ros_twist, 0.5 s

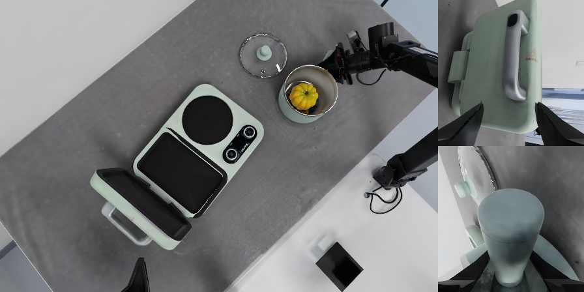R 382 -364 64, 57 61 -56, -60 -16 -78, 26. L 298 350 230, 67 -67 -32, 13 -32 94, 53. Camera 303 122 909, 12 -12 -99, -66 -75 0

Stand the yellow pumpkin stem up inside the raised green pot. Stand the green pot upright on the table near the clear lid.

right_twist: {linear: {x: 0.000, y: 0.000, z: -0.016}, angular: {x: 0.00, y: 0.00, z: 0.00}}
right_gripper: {position: 0.000}
left_twist: {linear: {x: 0.049, y: 0.019, z: -0.020}, angular: {x: -0.12, y: -0.08, z: 0.06}}
left_gripper: {position: 0.053}
